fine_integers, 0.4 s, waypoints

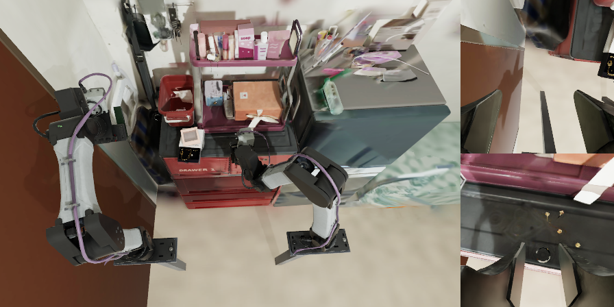R 375 -45 30, 92 17 -36, 18 -98 -1, 39. L 327 380 234, 63 6 -78, 9 -100 0, 86. Camera -122 24 923, 47 -3 -88, -5 -100 1
37488,-4491,2959,-24903,-2154,-17162,3917,32664,37999,23397,-29280,-1374,-10347,8567

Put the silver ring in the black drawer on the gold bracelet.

36926,-4914,910,-25515,-2468,-16720,3828,32686,38024,23400,-29291,-1390,-10336,8658
